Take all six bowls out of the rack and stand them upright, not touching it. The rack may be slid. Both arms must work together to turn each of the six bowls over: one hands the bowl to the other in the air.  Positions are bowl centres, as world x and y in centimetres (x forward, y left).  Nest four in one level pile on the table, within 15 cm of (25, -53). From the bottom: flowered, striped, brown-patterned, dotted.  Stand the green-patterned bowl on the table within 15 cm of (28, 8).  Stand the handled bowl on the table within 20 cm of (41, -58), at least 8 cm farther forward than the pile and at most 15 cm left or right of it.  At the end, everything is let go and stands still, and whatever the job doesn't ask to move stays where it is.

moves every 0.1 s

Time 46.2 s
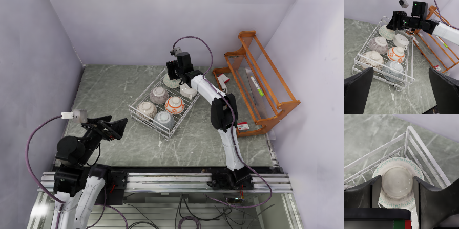C559 R513708448464550579591499542052 L458662343541495591579452462091

R496469499505500504490
R497479500504500503490
R497482500503500503490
R496481500504500503490
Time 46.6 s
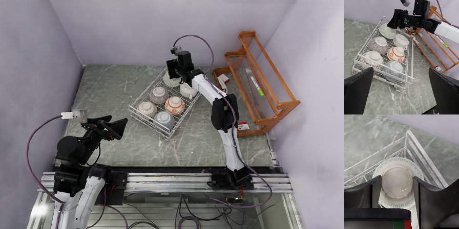C559 R514706447464549579591499542052 L458662343541495591579452462091

R496481500504500503490
R496481500504499503490
R496481500504499503490
R495481500504499503490
R495481500504499503490
R495481500504499503490
R495481500504499503490
R496477499504499504490
R496475499505499504490
R496461496507499505490
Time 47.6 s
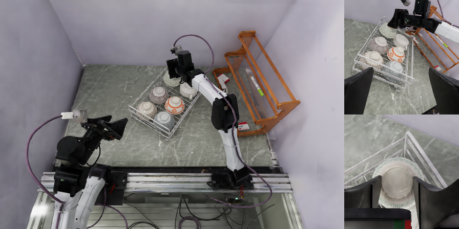C559 R514704447464549580591499541052 L458662343541495591579452462091

R497450494509499506490
R498441491510499507490
R498436490511500508490
R498441490510500508490
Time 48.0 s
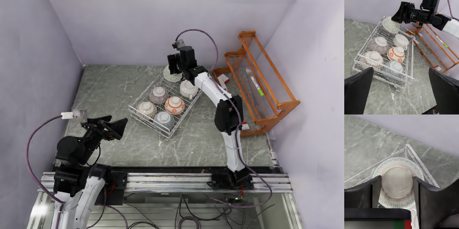C559 R514691445462541583591500542052 L458662343541495591579452462091

R499448486507501511490
R500456481504502514490
R501470474499504519490
R501477469495504523490
